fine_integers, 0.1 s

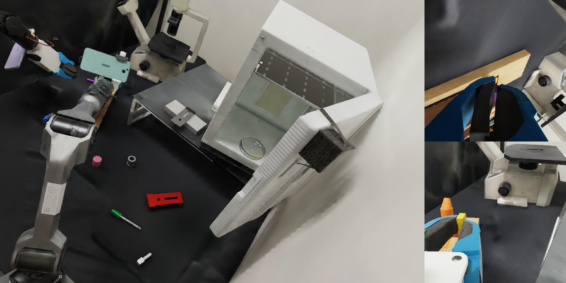R 611 97 150, 86 42 -31, 45 -89 4, 8. L 541 236 92, 67 -13 -73, 69 46 55, 0. Camera -174 -509 867, 74 13 -66, 47 -80 37
61071,9650,15012,-22893,-5788,-16825,829,54106,23562,9211,13052,20433,3541,0

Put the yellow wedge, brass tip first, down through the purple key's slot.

62029,9990,14681,-22624,-5376,-17118,0,54134,23565,9209,13047,20430,3513,0
